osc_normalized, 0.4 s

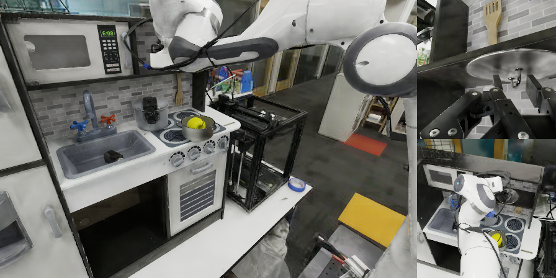R 820 71 752, 66 -45 -60, 57 82 1, 35. Camera 91 531 904, 65 -59 -48, -65 -76 5

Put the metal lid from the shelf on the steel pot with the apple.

[-0.004, 0.000, 0.002, 0.006, -0.005, -0.005, 0.99]
